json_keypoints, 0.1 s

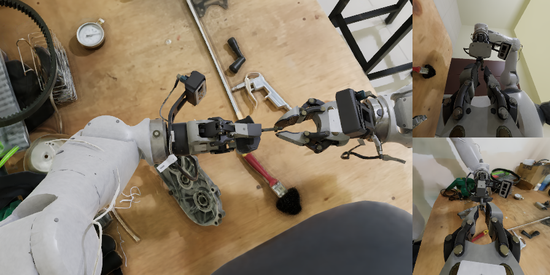R 344 -186 219, 34 94 0, 94 -34 0, 15. L 358 -143 224, -34 -94 1, 9 -2 100, 7. Camera 194 28 1017, 23 -11 -97, -44 -90 0
{"right": {"points": [302.7, -299.0, 219.4, 327.7, -180.3, 219.4, 360.1, -192.2, 219.4]}, "left": {"points": [399.2, -30.7, 223.4, 359.1, -143.7, 237.6, 356.8, -143.0, 210.9]}}

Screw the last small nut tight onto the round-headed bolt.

{"right": {"points": [302.6, -298.5, 227.4, 327.8, -180.3, 219.2, 359.5, -191.9, 219.1]}, "left": {"points": [399.2, -30.6, 223.3, 358.8, -143.5, 234.2, 357.1, -143.0, 214.2]}}
